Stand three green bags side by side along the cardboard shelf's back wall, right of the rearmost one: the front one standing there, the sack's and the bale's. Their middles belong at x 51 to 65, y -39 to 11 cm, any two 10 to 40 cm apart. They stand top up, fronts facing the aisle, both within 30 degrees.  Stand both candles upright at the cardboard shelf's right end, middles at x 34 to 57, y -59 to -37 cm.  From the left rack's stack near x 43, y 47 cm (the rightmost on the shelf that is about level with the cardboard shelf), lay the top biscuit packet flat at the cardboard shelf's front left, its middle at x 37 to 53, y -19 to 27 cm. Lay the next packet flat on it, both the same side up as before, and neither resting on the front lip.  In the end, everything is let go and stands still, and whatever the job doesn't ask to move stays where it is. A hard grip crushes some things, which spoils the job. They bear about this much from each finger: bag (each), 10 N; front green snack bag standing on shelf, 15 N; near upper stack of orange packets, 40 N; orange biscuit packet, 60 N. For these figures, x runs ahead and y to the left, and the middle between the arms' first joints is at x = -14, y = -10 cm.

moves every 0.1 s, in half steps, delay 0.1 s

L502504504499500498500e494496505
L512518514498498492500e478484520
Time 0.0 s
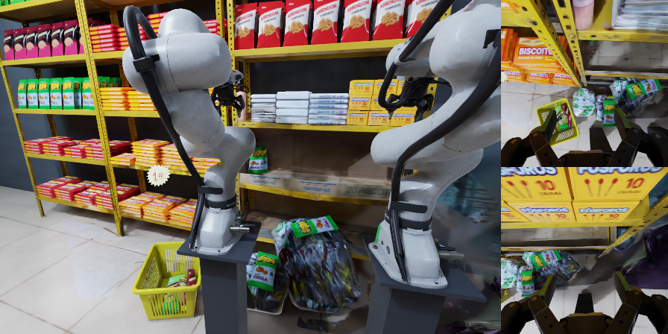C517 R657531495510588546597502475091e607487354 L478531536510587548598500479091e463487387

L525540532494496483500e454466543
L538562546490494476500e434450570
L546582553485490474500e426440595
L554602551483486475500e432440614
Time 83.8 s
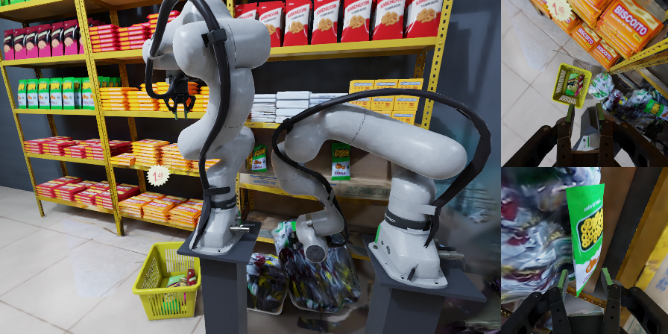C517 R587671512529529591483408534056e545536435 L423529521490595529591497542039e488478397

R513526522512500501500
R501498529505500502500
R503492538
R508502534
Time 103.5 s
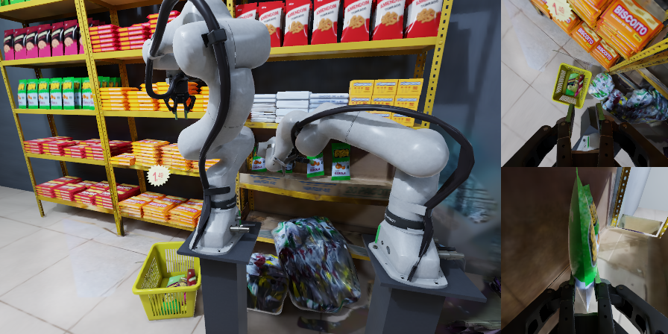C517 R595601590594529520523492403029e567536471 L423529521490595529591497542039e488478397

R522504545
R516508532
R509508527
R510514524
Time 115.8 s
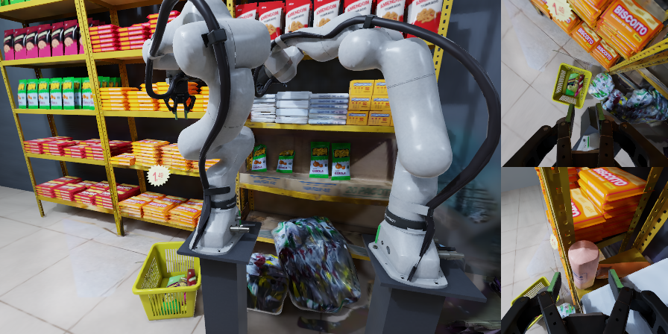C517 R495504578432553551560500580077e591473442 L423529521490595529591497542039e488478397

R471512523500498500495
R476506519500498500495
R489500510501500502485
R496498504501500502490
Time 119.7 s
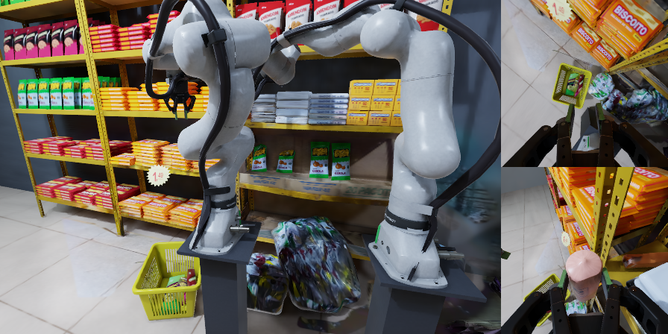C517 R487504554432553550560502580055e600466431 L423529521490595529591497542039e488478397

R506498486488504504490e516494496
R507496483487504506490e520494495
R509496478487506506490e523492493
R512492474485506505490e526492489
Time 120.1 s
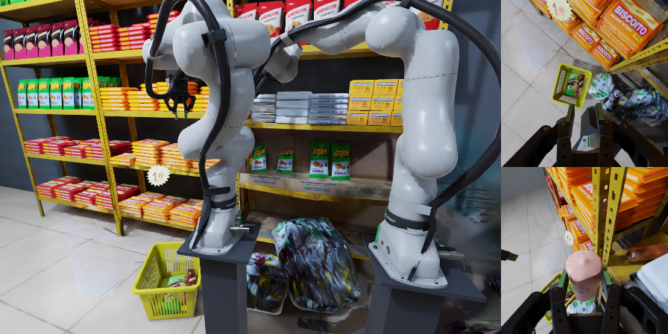C517 R488503551431554548562510578055e602465430 L423529521490595529591497542039e488478397

R514490471483506506490e530490488
R513488467481508507490e530490483
R515488463481510507490e530490480
R515488459482510504490e530490476
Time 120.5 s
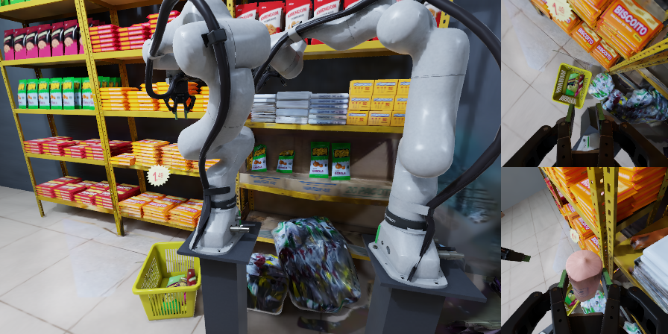C517 R491500544431557545566525570055e609463426 L423529521490595529591497542039e488478397

R517486454482510504490e530490470
R519486453482514504490e527492464
R519488448483516502490e523492457
R518494446484516499490e522494454
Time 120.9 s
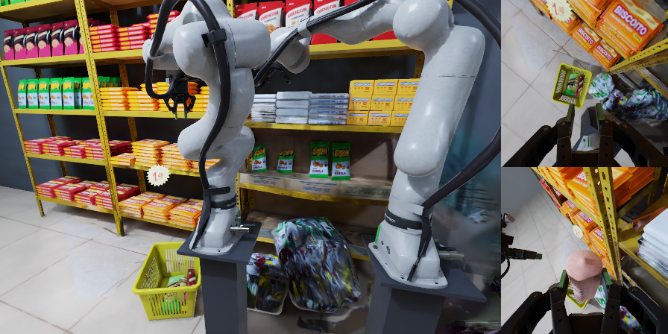C517 R494497535433560544571535561055e614461421 L423529521490595529591497542039e488478397

R520496446484518499490e518496451
R523502446486520498490e514498446
R525512447488522495490e509500442
R524520450490526494490e503504438
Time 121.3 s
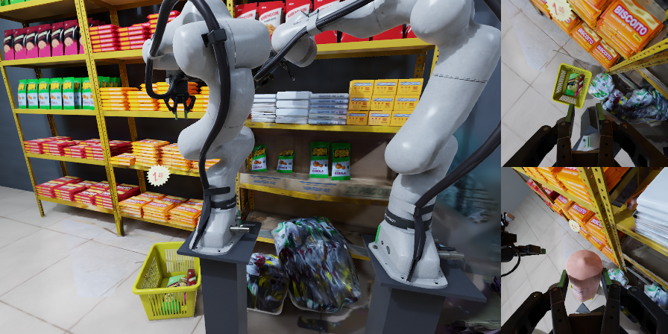C517 R498496524439565545578541547055e618461410 L423529521490595529591497542039e488478397

R526528454494530492490e495506436
R529538459495532489490e488510435
R533548463496534487490e479514435
R539558474497536486490e471516436
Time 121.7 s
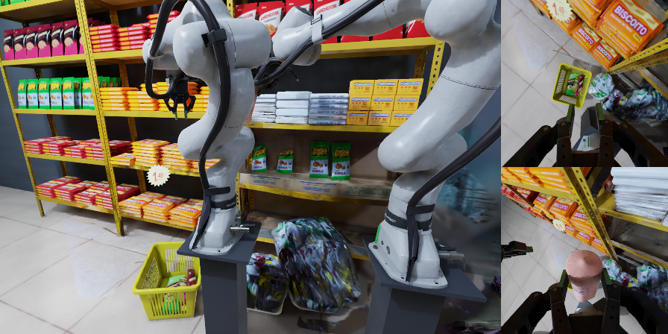C517 R504503514454571553589538527055e616462397 L423529521490595529591497542039e488478397

R542568481502540486490e463520438
R548576489505542484490e455524442
R554580496507542483490e448528445
R563586505509544482490e442532451
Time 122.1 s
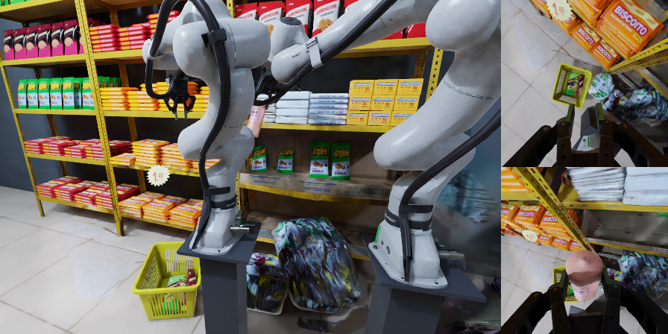C517 R515520510483574565597526496055e607467384 L423529521490595529591497542039e488478397

R571590512511544481490e437534458
R580590516513544480490e433538464
R588588521515544481490e432540471
R597586524519544479490e430542477
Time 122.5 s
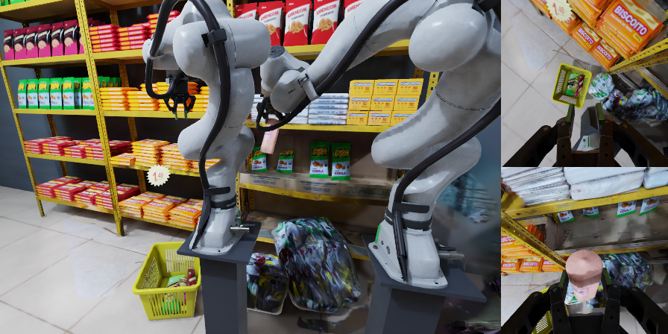C517 R529537513511569571594515470055e596474376 L423529521490595529591497542039e488478397

R603584523521542479490e430544485
R607578523521540479490e429546493
R611570521521536479490e432546498
R614564517521534479490e435546503
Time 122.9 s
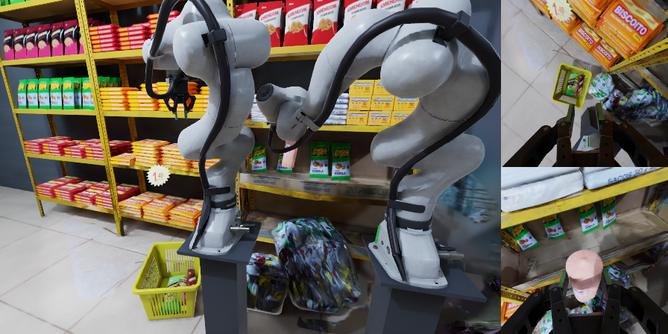C517 R555556518547552571581507441055e581484374 L423529521490595529591497542039e488478397

R614558513522532478490e438546511
R612552509521530479490e441544516
R608544507519526479490e446542518
R605536504516522479490e452540520
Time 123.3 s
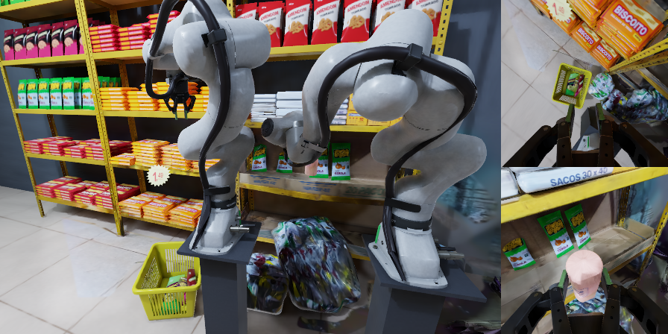C517 R576566519567535566568506427055e570492375 L423529521490595529591497542039e488478397

R596530499516520479490e456538520
R588526497515518481490e462536519
R578520495514514484490e468530520
R568514493511510486490e475526517
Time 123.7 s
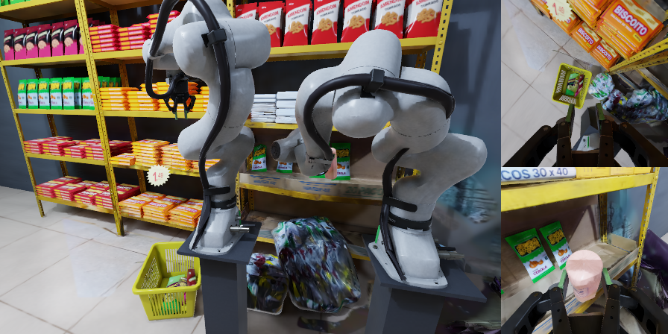C517 R598573519580516558558507419055e561500380 L423529521490595529591497542039e488478397

R558510491509510487490e480520514
R546506493506508490490e482518513
R532506497505506493490e486514512
R519502497e494508505
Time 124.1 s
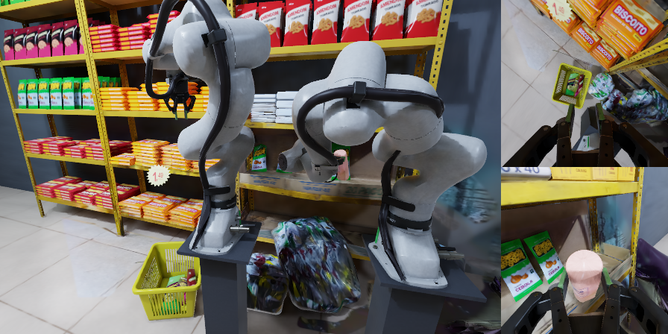C517 R607574518584508554554507416055e557504382 L423529521490595529591497542039e488478397

R508500498e496504502
R505498497
R505498497
R505498497
R504498498
R504498498
hold
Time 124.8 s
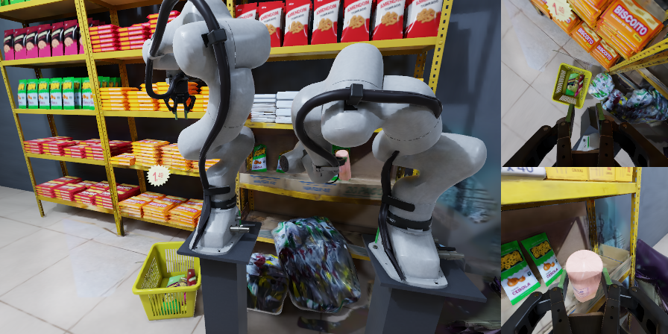C517 R608575518584507554554507416055e556505382 L423529521490595529591497542039e488478397

hold
R530502507
R559504515498500501490
R561508519
R554508520497500504490
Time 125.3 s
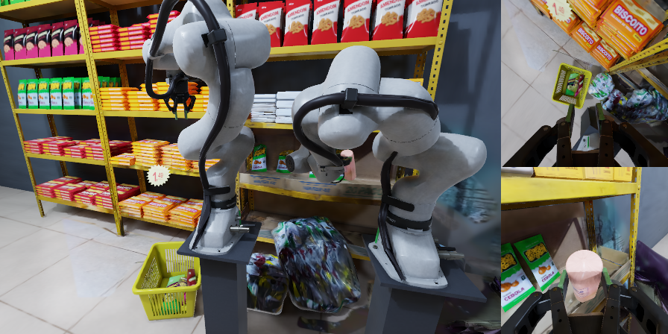C517 R616575519584507554553507416055e555506384 L423529521490595529591497542039e488478397

R554506520497500504490
R555506517
R554520518496498506490
R547532519495498507490
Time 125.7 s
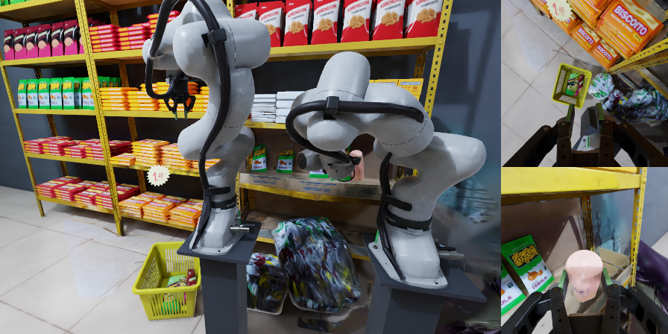C517 R627576523584510553553506415055e552509390 L423529521490595529591497542039e488478397

R546532513495500507490
R543536514493500508490
R541542515492500511490
R542538513492500511490
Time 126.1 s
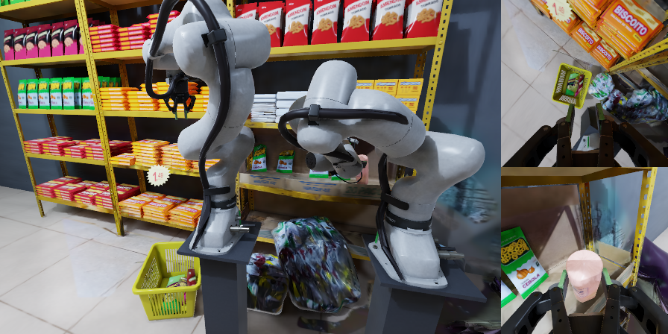C517 R637583525583518553553505415055e548512399 L423529521490595529591497542039e488478397

R551532517487500515490
R552528519486500521490
R552522514487500518490
R553518516487500515490
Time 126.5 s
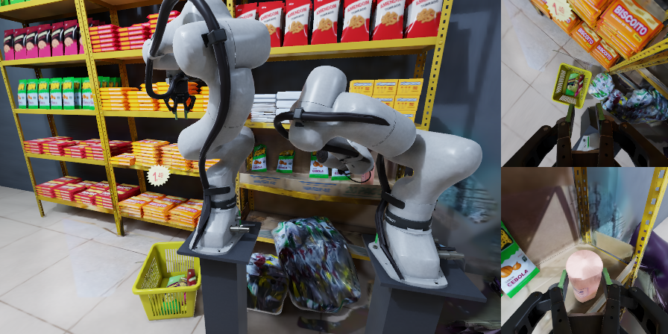C517 R648590528580532551552503415055e546514413 L423529521490595529591497542039e488478397

R548512521489498514490
R556508519489500514490
R559508520489500514490
R529504514495500507490
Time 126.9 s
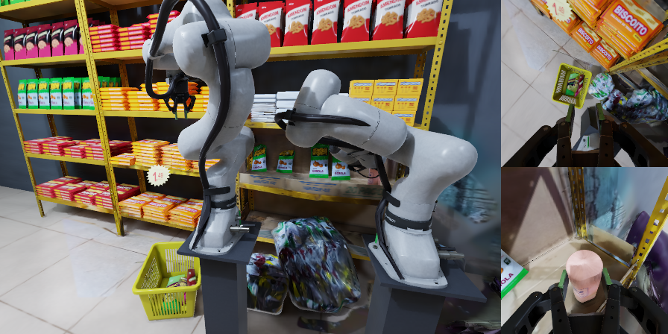C517 R659592531576544547552501415055e548515428 L423529521490595529591497542039e488478397

R523502511496500504490
R521502510497500504490
R532504511496500506490
R527504509496500506490
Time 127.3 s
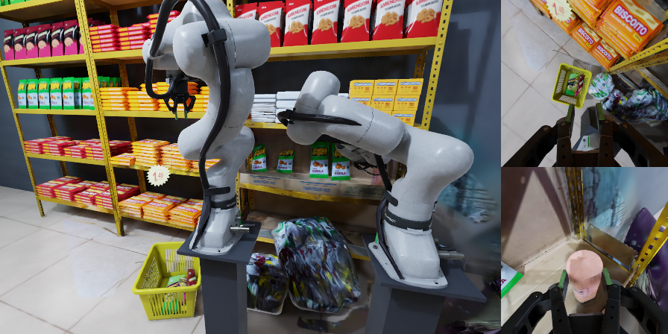C517 R665592533575548546552500415055e550515437 L423529521490595529591497542039e488478397

R515508508
R507508505499500503490
R510512506497500504490
R510508506
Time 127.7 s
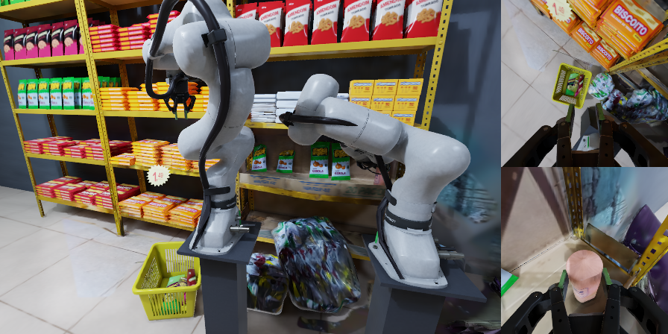C517 R668594534574550545552499415055e552517443 L423529521490595529591497542039e488478397

R508510507
R506512504
R509514504499500503490
R507512505
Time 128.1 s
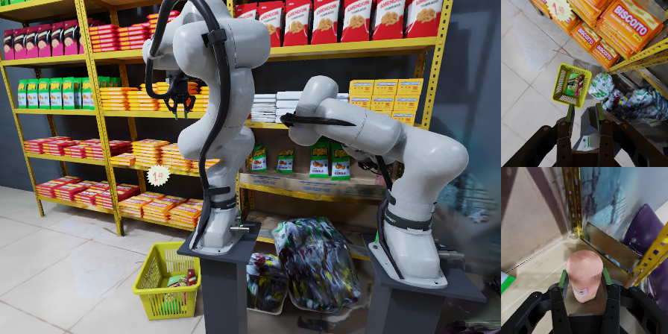C517 R670595534573551545552499415055e553518446 L423529521490595529591497542039e488478397

R504512503
R497512499
R497514499
R497514499
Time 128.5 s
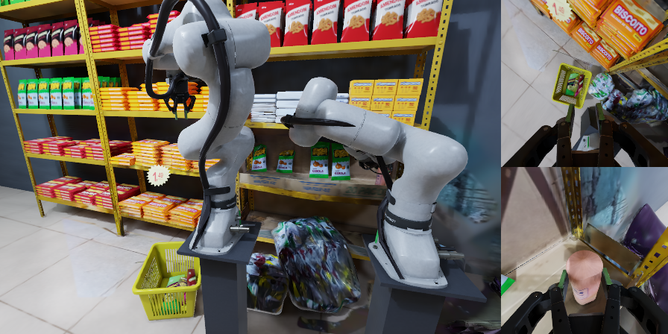C517 R671595535573551544552499415055e553519447 L423529521490595529591497542039e488478397

R497512499
R497512499
R497512499
R497512499
R497512499500500504514
R497512499
R497512499500500504514
R503500501500502500505
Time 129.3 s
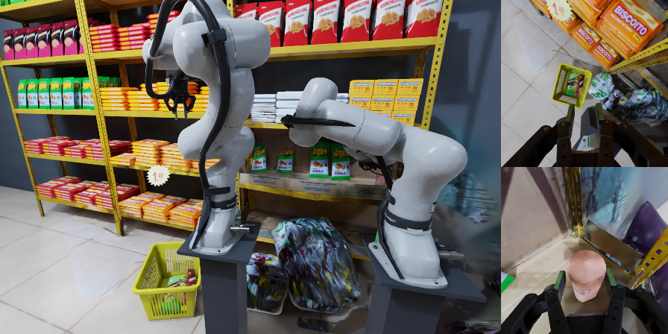C517 R671596534572553544552500415069e553519448 L423529521490595529591497542039e488478397

R498500501500500500513
R497500499500500500513
R482498487500500500511
R463496476
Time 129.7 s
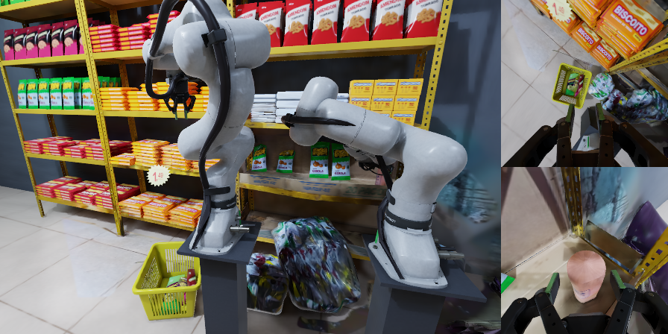C517 R670596535572553544552500415082e553517446 L423529521490595529591497542039e488478397

R448490468
R450488467
R449492465
R446494462
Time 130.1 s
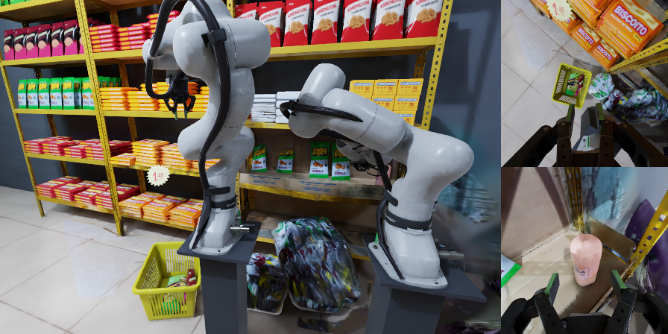C517 R660595529572553544552500415083e552508434 L423529521490595529591497542039e488478397

R461494475
R462494472
R456496470
R443496461
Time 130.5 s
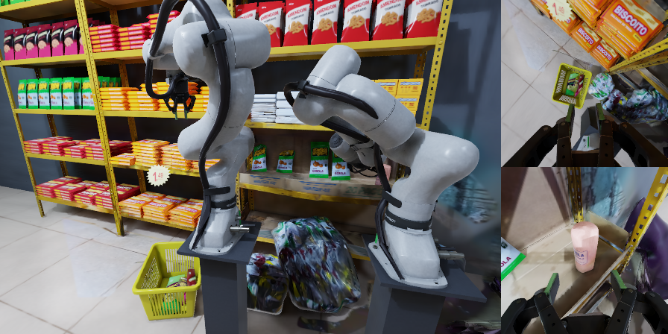C517 R651594523572553544552500415083e555498422 L423529521490595529591497542039e488478397

R458492469
R473496478
R477498485
R471498481
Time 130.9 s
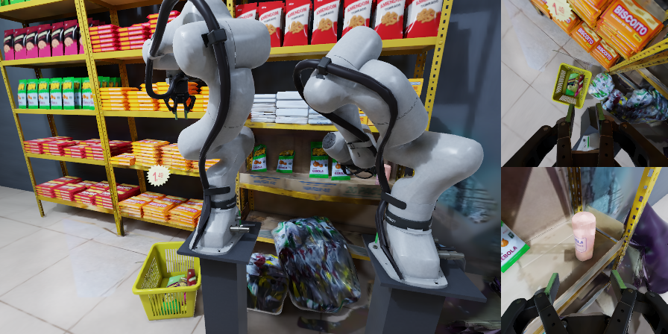C517 R641594518572553545552500415083e561489409 L423529521490595529591497542039e488478397

R475496481
R484498486
R488500490e523478493
R489500492e524476495
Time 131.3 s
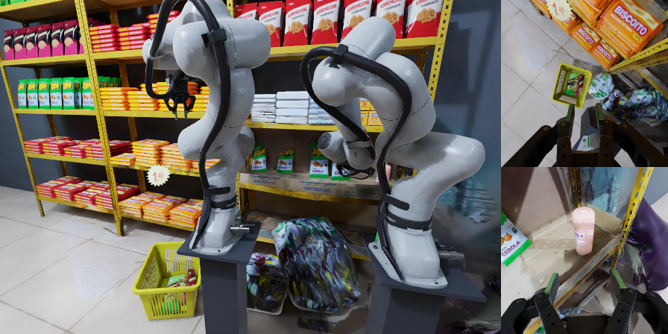C517 R637593515572553545552500415083e564486404 L423529521490595529591497542039e488478397

R488498493
R488498493
R487498491
R492500493
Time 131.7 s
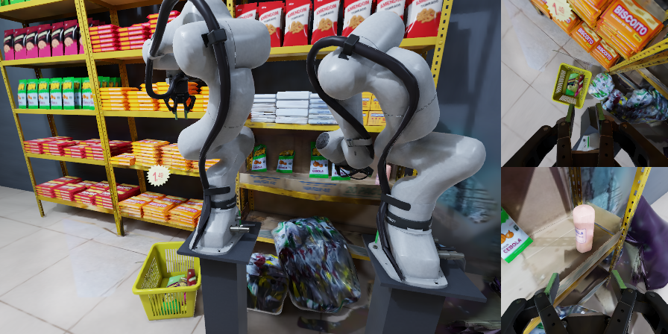C517 R634593513572553545552500415083e568483403 L423529521490595529591497542039e488478397

hold
hold
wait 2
R504498500e504496503
R519486502502508504500e509492504
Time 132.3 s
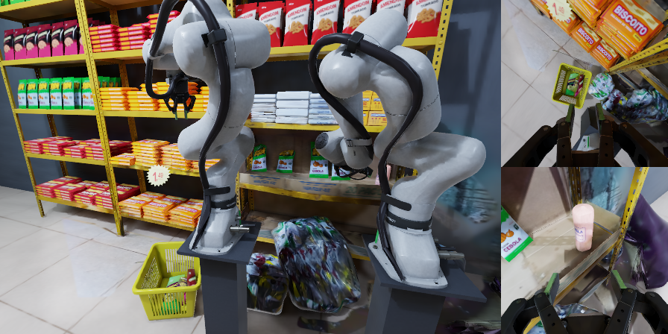C517 R634593513572553544552500415083e569482402 L423529521490595529591497542039e488478397

R538474504504516504500e519482511
R557464503506524508500e529474517
R573458499507532510500e537466522
R592454488504538513500e547464523
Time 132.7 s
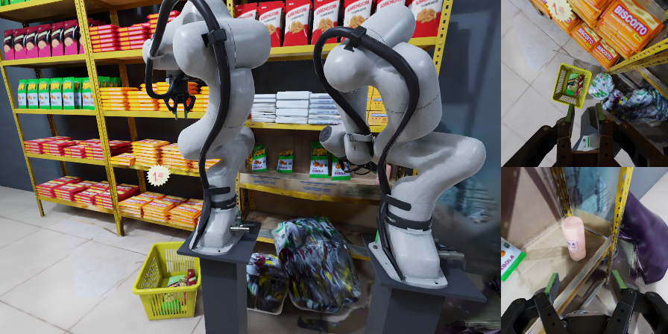C517 R646586513577555534536507407083e574477405 L423529521490595529591497542039e488478397

R605458473504544516500e555460522
R617464453503550519500e562460521
R624474434499552521500e569462522
R621486415496554524500e572464520
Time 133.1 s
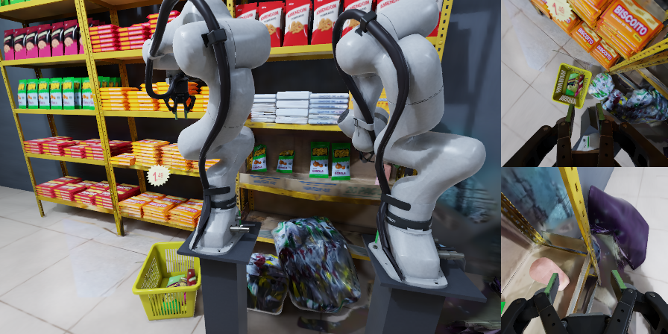C517 R668579505577563510503512401083e584470409 L423529521490595529591497542039e488478397

R613500395495556529500e577468515
R600514377492558533500e578472513
R584524364492556533500e576476509
R565530361493554535500e574480506
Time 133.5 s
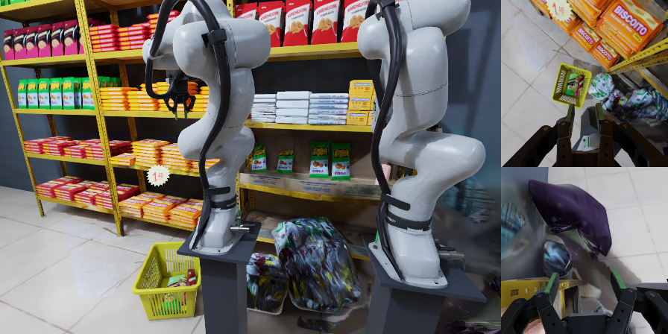C517 R692580479558578476458503409083e600464413 L423529521490595529591497542039e488478397

R542534361493550535500e570486501
R523534366491548536500e565490501
R508534377493544535500e561492501
R498530392495538531500e553496498
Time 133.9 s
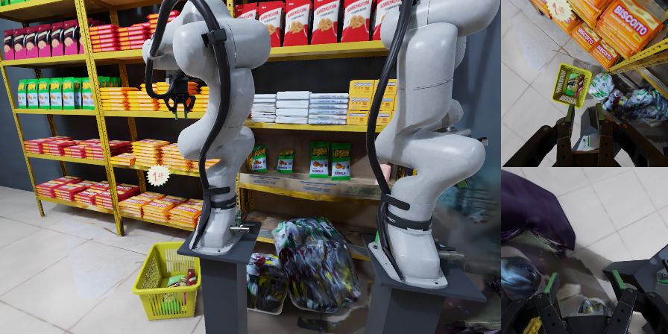C517 R700588449522586454429482432083e614461413 L423529521490595529591497542039e488478397

R490524409497532526500e539498494
R485518429499526521500e530500494
R487512451499520516500e522500496
R494506474500510509500e513500498
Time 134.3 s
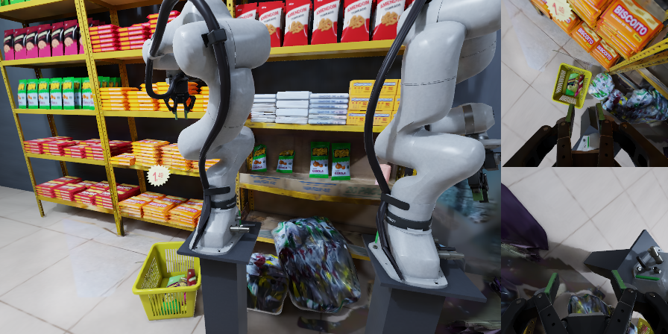C517 R698594428492587451419465452083e623460413 L423529521490595529591497542039e488478397

R497500495e504500500
hold
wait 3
L505496506503502501500e502502499
L521484521509504500500e507504496
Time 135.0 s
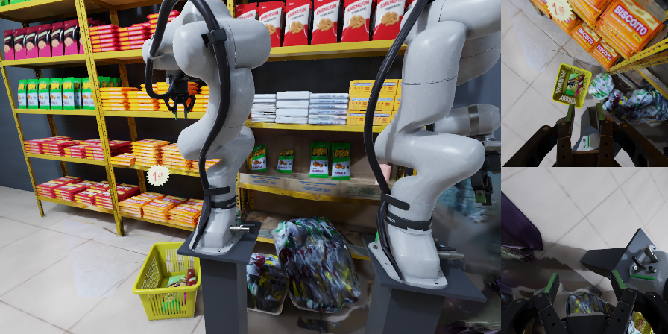C517 R697594427491587451419465453083e624460413 L423529521490595529591497542039e488478397

L542466539516506501500e515508495
L561452555521508503500e526510494
L580440567529510504500e533512495
L595430574533512504500e542516495
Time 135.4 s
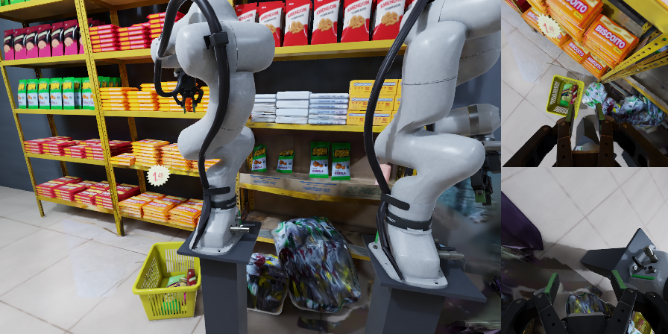C517 R697594427491587451419465453083e624460413 L436519533491589545593492535039e491480395

L610426573536512505500e548522494
L620422570538512504500e553524494
L629424567539512503500e555530495
L630430559539512503500e557534494
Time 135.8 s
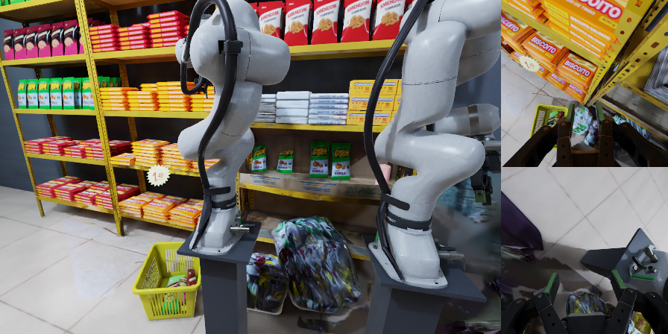C517 R697594427491587451419465453083e624460413 L462501548495573568597486522039e500486393

L630438550539510503500e560536495
L625448541538508504500e558542496
L617460533535506503500e556544497
L605472528532502502500e554542500
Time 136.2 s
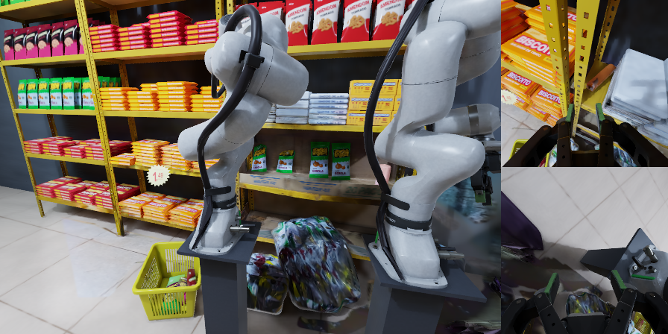C517 R697594427491587451419465453083e624460413 L487490556499554584598484511039e509492392

L590482520530502503500e549544500
L578492513526500503500e544544498
L563502509522500500500e538540501
L548506507519498502500e532534502
